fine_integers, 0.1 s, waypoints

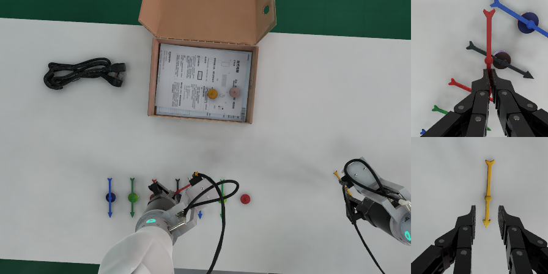R 404 -306 51, -3 -2 -100, 59 -81 0, 25. L 391 120 56, -1 1 -100, -86 -51 0, 3. Camera 589 40 835, -7 0 -100, 2 -100 0
40359,-30643,5088,29702,9750,-498,2498,39097,11967,5646,-27262,15600,165,327

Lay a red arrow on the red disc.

40122,-31051,4838,29737,9449,-886,2388,38546,8240,5757,-28498,13047,114,0
